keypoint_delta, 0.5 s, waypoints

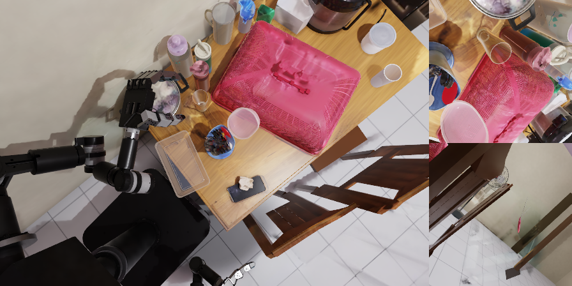R 182 1101 -402, 65 36 67, -71 -1 70, 114, tips -112 -40 144, -161 -173 131, -136 -195 131, -110 -215 123. L -135 861 229, 63 77 -6, -35 36 86, 114, tips -111 41 144, -160 174 130, -135 196 130, -109 215 122. Camera 1286, 0 99 12, 100 0 0

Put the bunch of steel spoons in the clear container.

R500500500500500501500500500i500500500m500500500r501501500 L653592346452477564291622541t500500500i500500500m500500500r500500500
